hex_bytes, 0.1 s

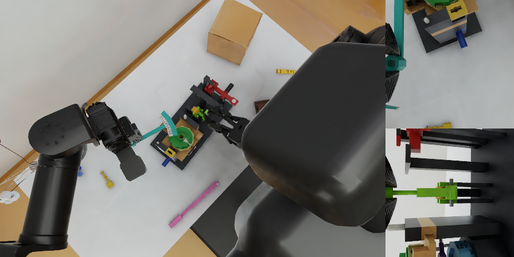R 49 872 230, -73 37 57, -61 1 -79, 14. L -187 811 122, 0 100 0, -86 0 -50, 20. Camera 1049, 0 98 20, 100 0 0

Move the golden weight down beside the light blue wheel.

81E7FF7EC800800800FFF800800800800800800FDC
